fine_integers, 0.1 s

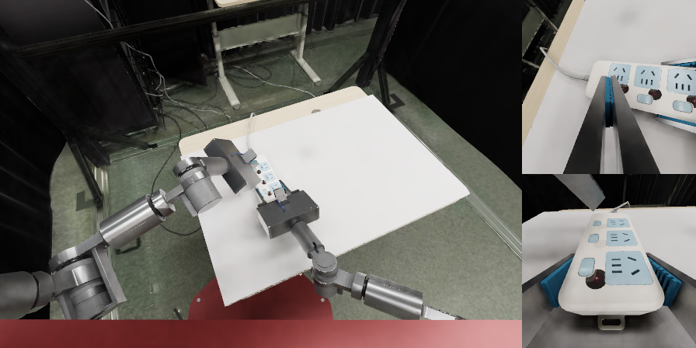R 429 -28 16, 83 36 -43, 39 -92 -1, 69. L 490 22 64, 54 -41 -74, -77 -60 -23, 0. Base. Camera 62 0 687, 53 0 -85, 0 -100 0
42892,-2838,1600,-24391,-4930,-15341,6889,48975,2245,6353,24879,-13577,10852,0,0,0,0

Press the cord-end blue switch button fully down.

42893,-2820,1601,-24395,-4923,-15342,5359,49655,2293,6112,24970,-13424,10868,0,0,0,0
